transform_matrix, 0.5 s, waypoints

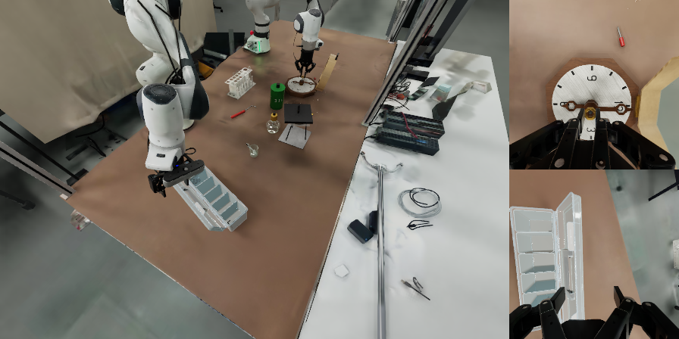R 438 -962 248, -8 -24 -97, -29 -92 26, 80. L 499 158 98, 0 0 -100, 99 14 0, 21. Camera 852 -1125 857, -29 49 -82, 88 48 -2
right matrix: 0.955 -0.285 -0.078 0.438 -0.296 -0.923 -0.245 -0.962 -0.002 0.257 -0.967 0.248; gripper: 0.080
left matrix: -0.136 0.991 0.001 0.499 0.991 0.136 0.000 0.158 0.000 0.001 -1.000 0.098; gripper: 0.021

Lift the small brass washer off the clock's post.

right matrix: 0.955 -0.285 -0.078 0.438 -0.296 -0.923 -0.245 -0.962 -0.002 0.257 -0.966 0.248
left matrix: -0.302 0.953 -0.001 0.473 0.953 0.302 -0.002 0.287 -0.002 -0.001 -1.000 0.068; gripper: 0.000
